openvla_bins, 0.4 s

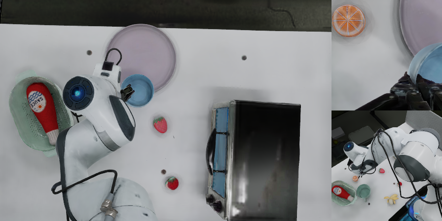R -142 -36 945, 9 -3 100, 82 -57 -9, 4. Camera 1061, 3 -5 -100

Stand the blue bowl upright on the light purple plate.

136 60 154 128 128 128 0
